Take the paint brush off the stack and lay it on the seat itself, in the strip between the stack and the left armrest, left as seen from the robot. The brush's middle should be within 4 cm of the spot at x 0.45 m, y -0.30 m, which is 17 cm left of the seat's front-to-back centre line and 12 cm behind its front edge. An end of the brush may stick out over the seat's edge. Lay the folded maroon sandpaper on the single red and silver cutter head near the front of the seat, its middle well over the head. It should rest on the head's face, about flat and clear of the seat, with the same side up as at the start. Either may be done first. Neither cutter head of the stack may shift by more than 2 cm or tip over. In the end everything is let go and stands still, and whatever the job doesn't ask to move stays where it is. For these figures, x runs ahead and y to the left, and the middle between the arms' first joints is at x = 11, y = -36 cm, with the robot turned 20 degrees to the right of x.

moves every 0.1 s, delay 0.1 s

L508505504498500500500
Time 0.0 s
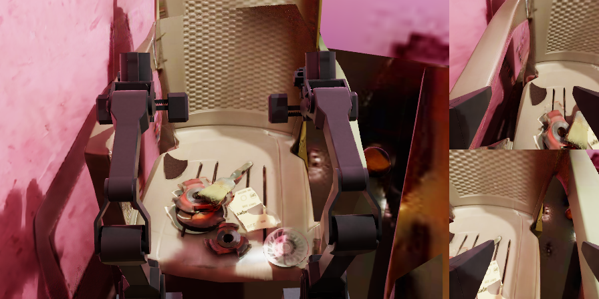C543 R542702505497566575600500503087 L453699500498565576600500503085

L515510508496500500500
L529519516492500501500
L538526521489499501500
L537539527485499501500
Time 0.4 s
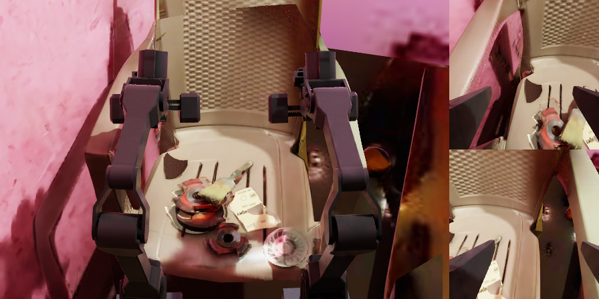C543 R542702505497566575600500503086 L464706506497573569600502502085

L530549530482498500500
L517557530480498501500
L507560529480498501500
L497559527481498501500
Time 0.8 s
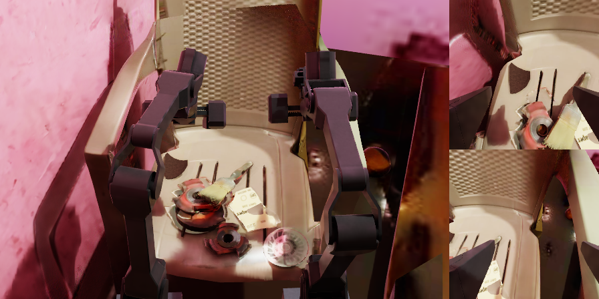C543 R542702505497566575600500503086 L472728517493588547600506505085

L494557526482498500500
L489551521483499500500
L484547517484498500500
L485533512488499500500
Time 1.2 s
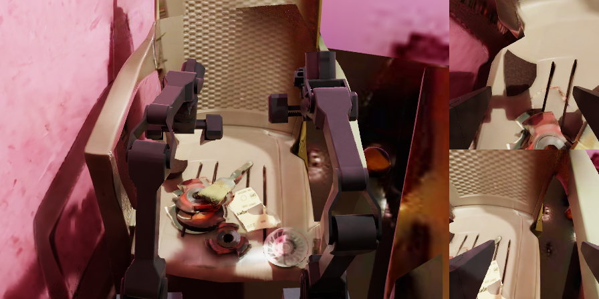C543 R542702505497566575600500503086 L469748524491596526600507506085

L489522509492499500500
L495510504496500500500
L499503501
hold
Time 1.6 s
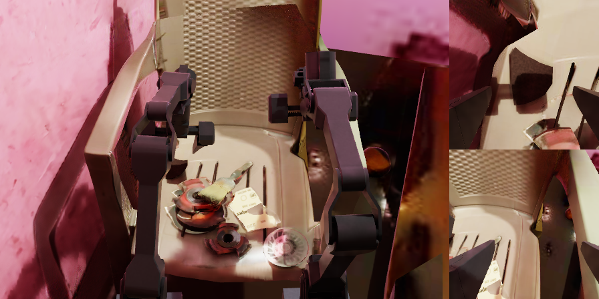C543 R542702505497566575600500503086 L464756527490598516599509506085

L501498501
L501498501
hold
hold
hold
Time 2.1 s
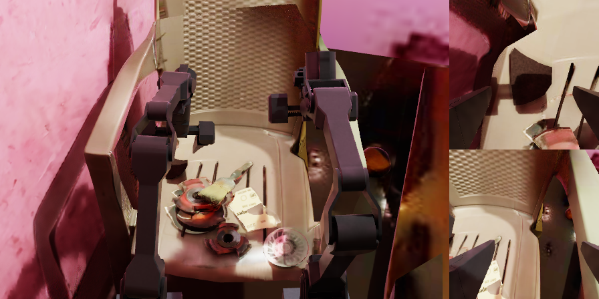C543 R542702505497566575600500503086 L465756527490598516599509506085

L500506502
L500512503500500501500
L500522505500499503495
L500527507500499504495
L500525505
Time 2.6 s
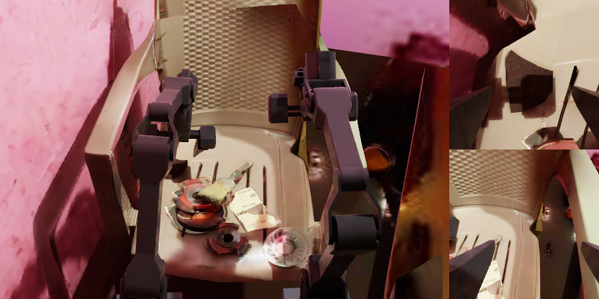C543 R542702505497566575600500503086 L465762529489598516599511506080

L500521502
L500515501
L500512500
L497506500500500500491
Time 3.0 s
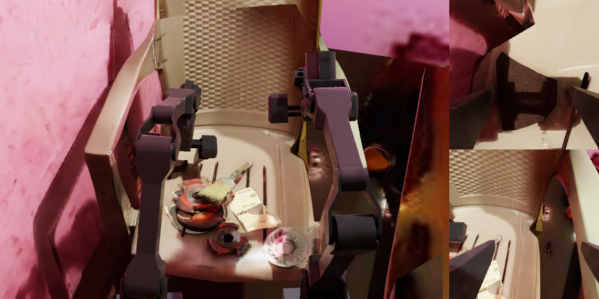C543 R542702505497566575600500503086 L465770529487598516599512506079

L495502499500500500491
L494502499499500500484
L494501499
L495501499500500500479
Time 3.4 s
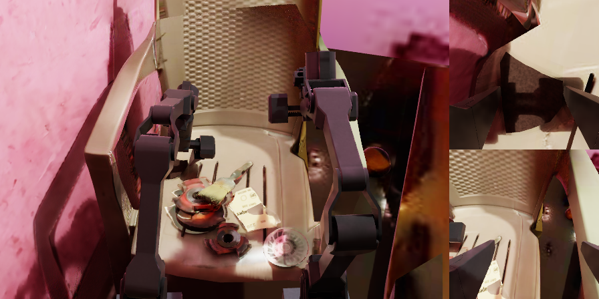C543 R542702505497566575600500503086 L463770529487598516599512506060

L499502499500500500490
L500502499499500500492
L500502499499500500493
L500502499500500500493
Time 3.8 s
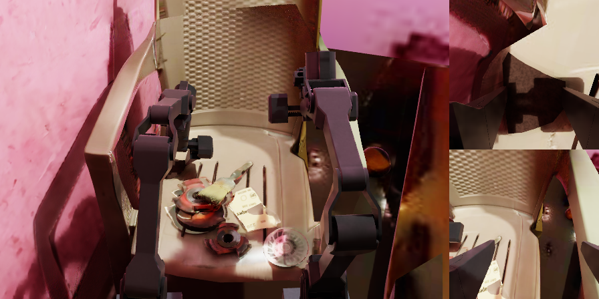C543 R542702505497566575600500503086 L463770529487598516599512506052

L500502499499500500494
L500495500499500500504
L501489500
L501482501
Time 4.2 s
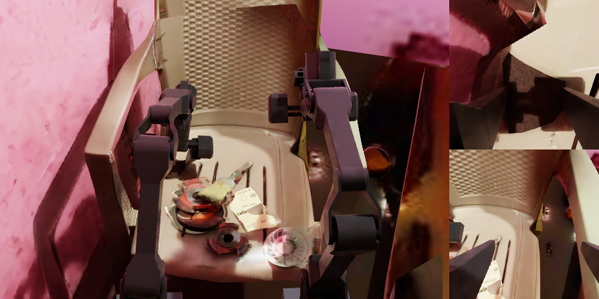C543 R542702505497566575600500503086 L463769529487598515599513506052

L501476502
L501483502
L500493500
L500499500
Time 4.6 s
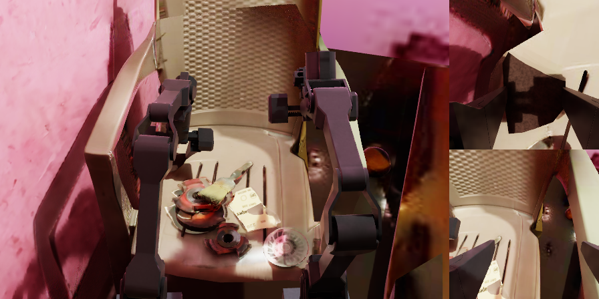C543 R542702505497566575600500503086 L463763529487598515599512506052

hold
L500497501
L500497501
L500498501
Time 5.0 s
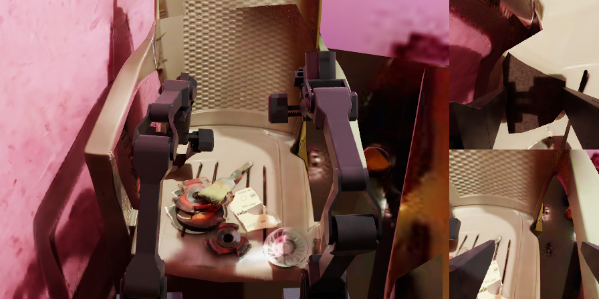C543 R542702505497566575600500503086 L463763529487598515599512506052

hold
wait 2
L503493495500502500500
L505486491501503500500
L511474482501507499500
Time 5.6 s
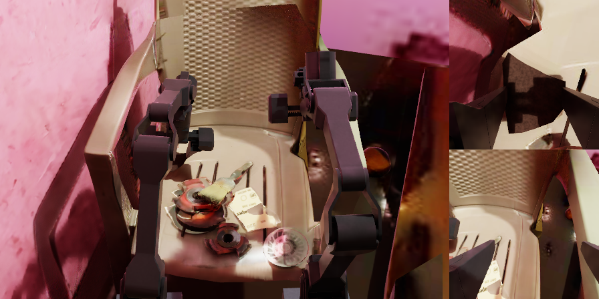C543 R542702505497566575600500503086 L464760528487598516599512504052

L515466474500510499500
L517467461500516499500
L518473450500520499500
L516487442500523498500
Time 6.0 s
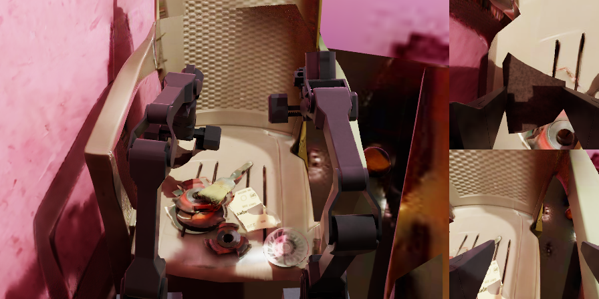C543 R542702505497566575600500503086 L469749516492598518599511488052

L514496440501524498500
L514502438500525498500
L515504439500525499500
L515506445500522499500
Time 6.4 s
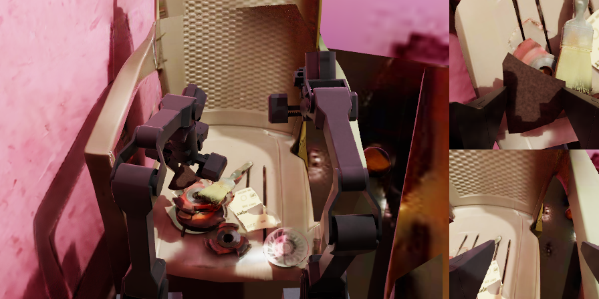C543 R542702505497566575600500503086 L474746491501598520589508456051

L515507451500519499500
L510506466500513499500
L507504477500509499500
L503502490500504499500
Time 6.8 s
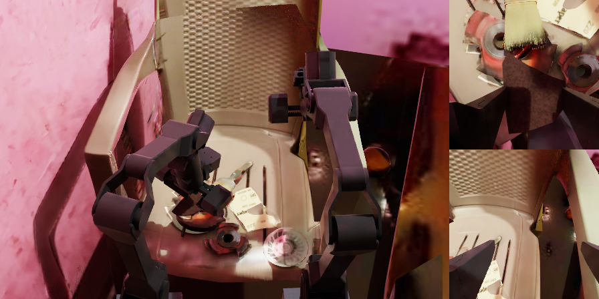C543 R542702505497566575600500503086 L479748473508598518576506435052

L501501497
hold
hold
hold
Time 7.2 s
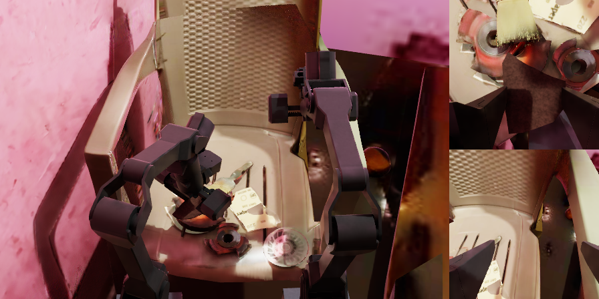C543 R542702505497566575600500503086 L479748472509598518575506434051

hold
L507502497
L514505494500501501500
L526509489500503501500
L534512486500503501500
L538517484500504500500
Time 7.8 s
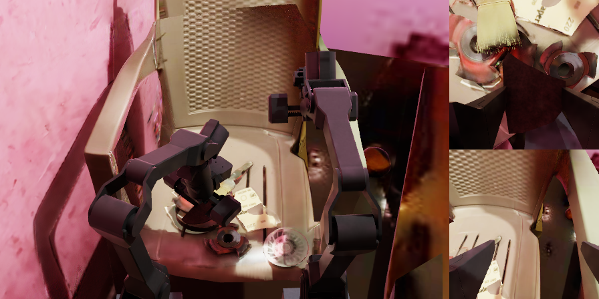C543 R542702505497566575600500503086 L489751468509598518572506431051

L537520484500504500500
L524522489
L512523495
L503520499
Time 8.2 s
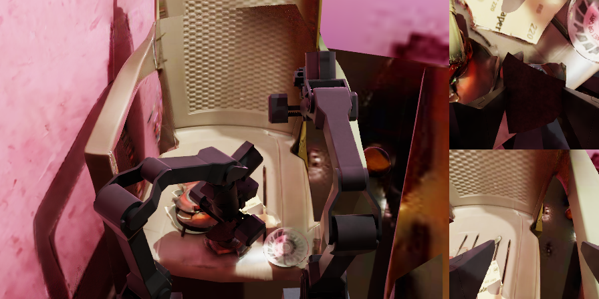C543 R542702505497566575600500503086 L499758463509598518570507429051

L501516500
L499509500
L499503500
hold
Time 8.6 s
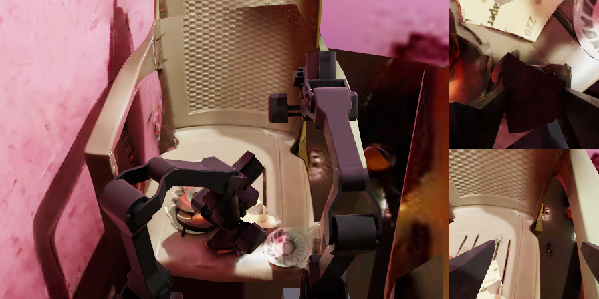C543 R542702505497566575600500503086 L499764463509598518570507429051

hold
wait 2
L500500500501500500529
L500500500501500500529
L500500500500500500519
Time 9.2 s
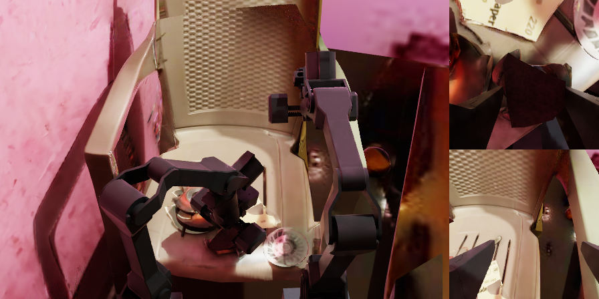C543 R542702505497566575600500503086 L499764463509598519570507429081

hold
hold
hold
hold
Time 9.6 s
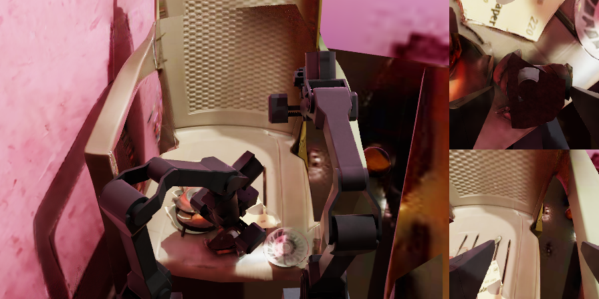C543 R542702505497566575600500503086 L499763463509598519570507429080

hold
L501491503
L501481505
L501468517499499501500
L501461527498498501500
L502472548495495500493
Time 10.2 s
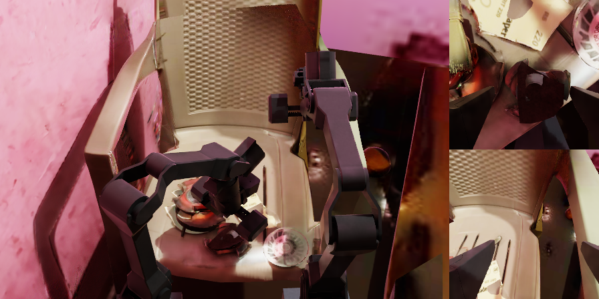C543 R542702505497566575600500503086 L499755468508598518571507430080

L503488561493493500493
L502497568491491501491
L503498567491491501500
L503498563492492500491
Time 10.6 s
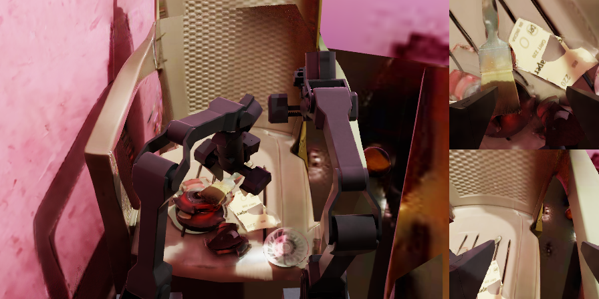C543 R542702505497566575600500503086 L501750495504600506579501439063

L503498557493493500500
L502499542495495500500
L501499528496496499500
L501500513
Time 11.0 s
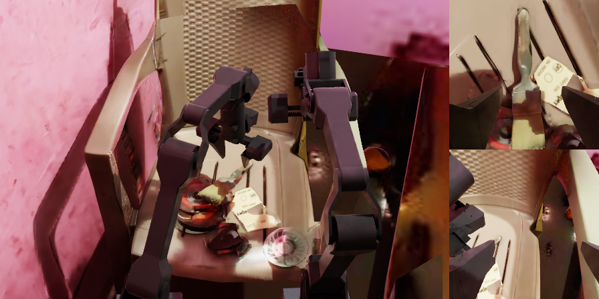C543 R542702505497566575600500503086 L502750512504600499583496445062

L501500504
hold
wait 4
L503505505500500501493
L506510510500500501493
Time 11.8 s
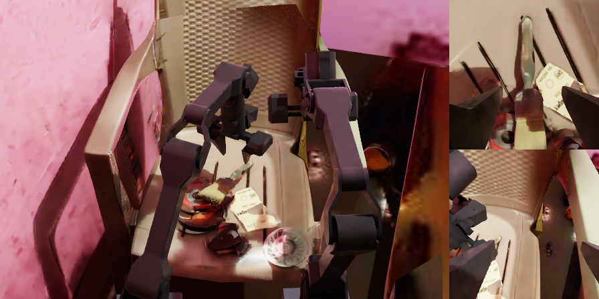C543 R542702505497566575600500503086 L503750515505600498584495446060

L507522512500500500494
L507531511
L503532505
L500527501
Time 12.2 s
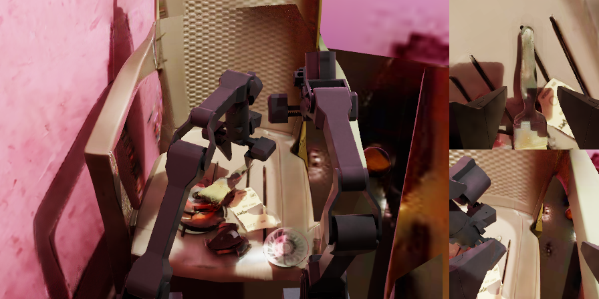C543 R542702505497566575600500503086 L505760518504600498584495446052

L500519500
L500514500
L500507500500499500460
L500503499500499500460
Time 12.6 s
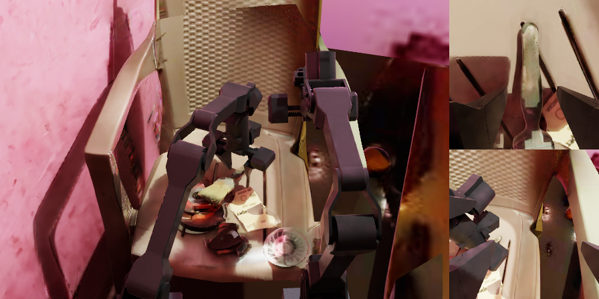C543 R542702505497566575600500503086 L505767518504600498584495446045

L499500500500500500472
L499500500500500500490
L500500500500500500491
L500500500500500500491
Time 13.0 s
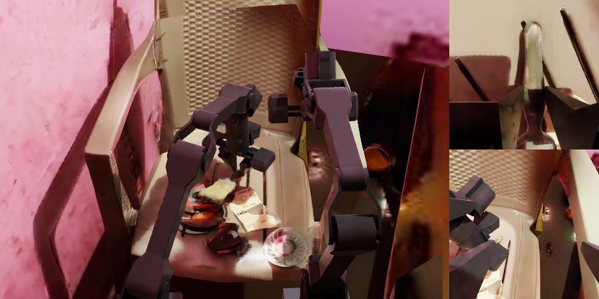C543 R542702505497566575600500503086 L505768518505600498584495446019

L500500500500500500491
L499494500
L499488500501500500490
L499481500503500499490
L498478499503500498490
L500486500
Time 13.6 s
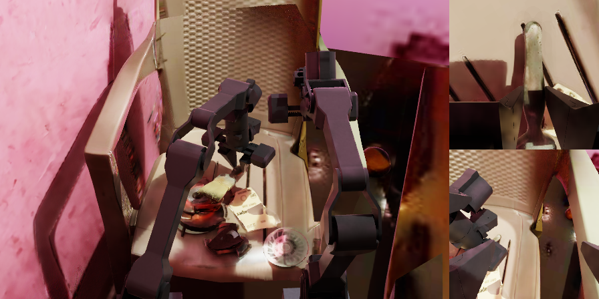C543 R542702505497566575600500503086 L505762518505600500584496446019

L500495500
hold
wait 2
L494494498501499500490
L488489496501497501490
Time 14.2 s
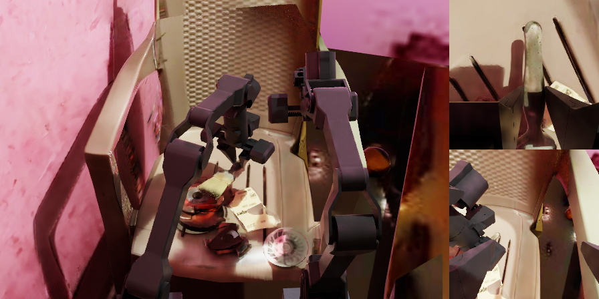C543 R542702505497566575600500503086 L505760518506600501584495447019

L475482491503493501490
L463479488504490501490
L451487484503487503490
L443496481502486504490
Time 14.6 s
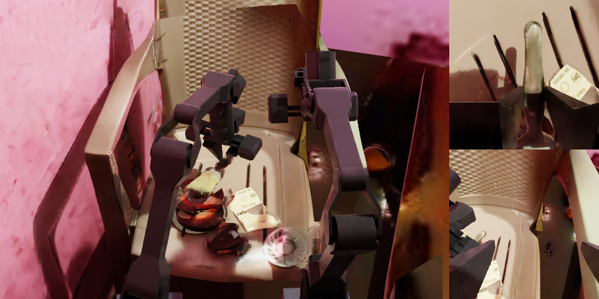C543 R542702505497566575600500503086 L494753515505600506589498455019

L440501479502485504490
L440501480502485504490
L442504480501485505490
L443508480501486505490
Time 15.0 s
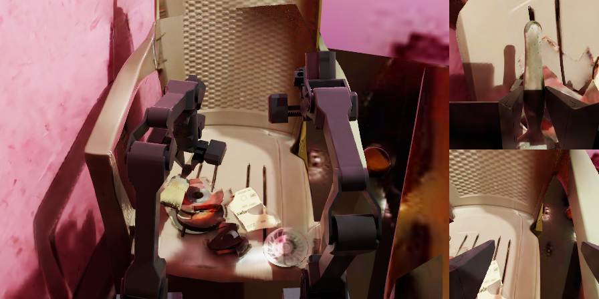C543 R542702505497566575600500503086 L470752507498600509596505474019

L457520485501489503490
L471530490501493502490
L488530495500497501490
L495522499
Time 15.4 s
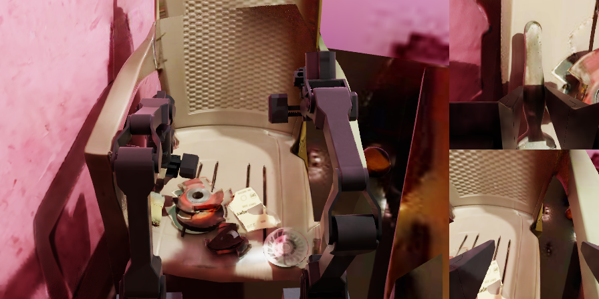C543 R542702505497566575600500503086 L454762502492599509599509488019

L499517500
L500515500
L500508500
L500503499
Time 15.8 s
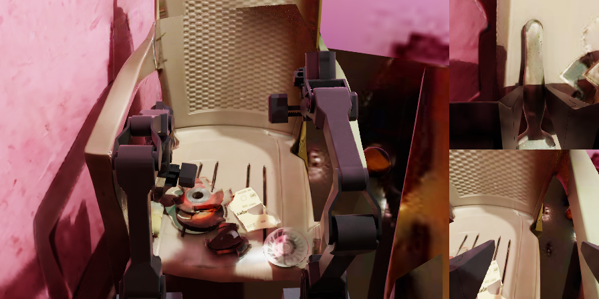C543 R542702505497566575600500503086 L454767502492599509599509488019

hold
hold
hold
L499500500500500500517
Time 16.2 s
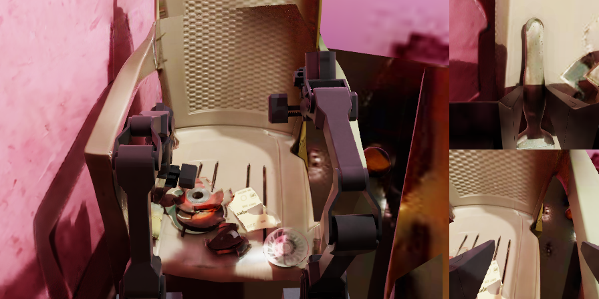C543 R542702505497566575600500503086 L454768502492599509599509488019

L500500500500500500517
L500500500500500500513
hold
hold
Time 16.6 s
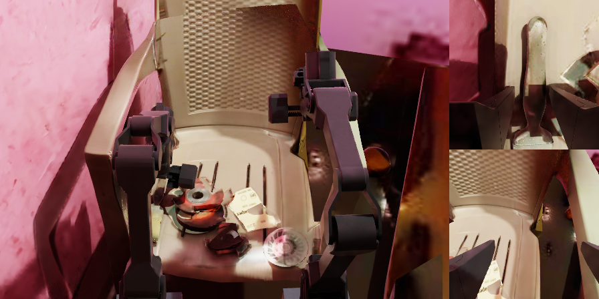C543 R542702505497566575600500503086 L454768502492599509599509488035

hold
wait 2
L500493500
L500485500
L502473501
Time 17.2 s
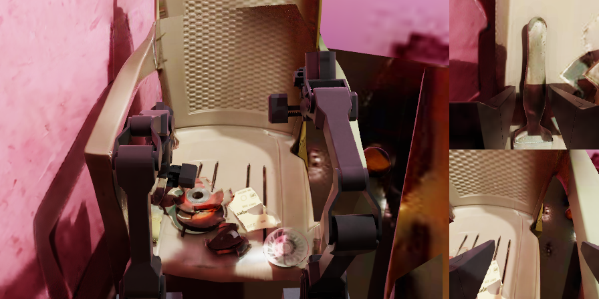C543 R542702505497566575600500503086 L454766502492599509599509488034

L504465500
L520463498501500497513
L535466496502500495513
L538472497502500495516
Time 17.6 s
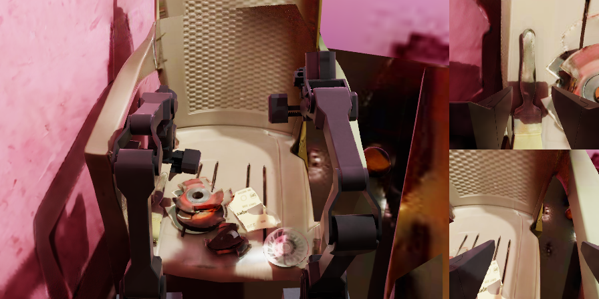C543 R542702505497566575600500503086 L459753501494599510599508487045

L534477497501500495507
L524484498501499496509
L517489499
L508495499
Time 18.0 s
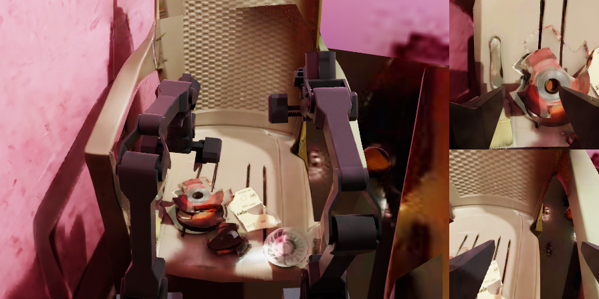C543 R542702505497566575600500503086 L471745500499599512599502488057

L503498500
hold
hold
hold
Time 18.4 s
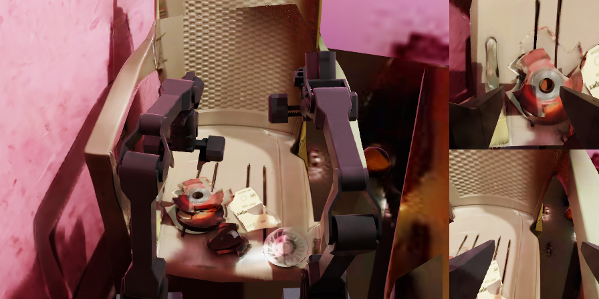C543 R542702505497566575600500503086 L473744500500599512599502488058

hold
hold
hold
hold
